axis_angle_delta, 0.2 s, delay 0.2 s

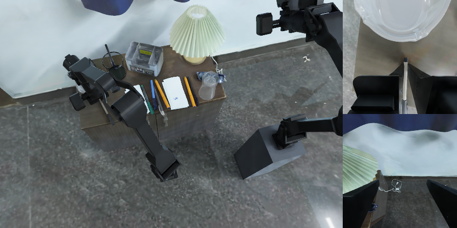R 353 -232 284, 77 -2 -64, 0 -100 2, 86. L 343 422 18, 8 2 -100, 28 -96 0, 5. Camera -165 266 900, 39 -11 -91, -26 -97 1

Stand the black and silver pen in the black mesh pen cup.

right rotation: -0.54 -0.80 0.26 0.1
left position: -0.4 -0.1 2.0; rotation: -0.12 -0.80 -0.59 7.2; gripper: 0.3
